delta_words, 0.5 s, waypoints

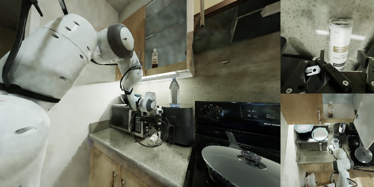R 109 284 715, 10 98 19, -89 1 45, 71. Camera 359, 0 -6 100, 100 -1 0

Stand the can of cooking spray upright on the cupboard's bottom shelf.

R right 8 down 50 away 18 tipaway 0 open 1
